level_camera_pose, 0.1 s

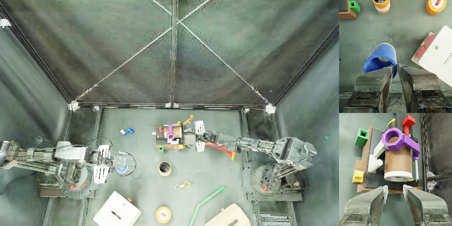R 94 1119 442, -65 66 38, -5 -53 84, 24. L -238 1008 234, 29 96 -1, -1 -1 -100, 4. Camera 1245, 1 89 45, 100 -1 0
R523780361435566538495447584024 L441752308529596499499499400004

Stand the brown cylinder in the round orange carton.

R523782358428561533496448586024 L441752308529596499499499400000
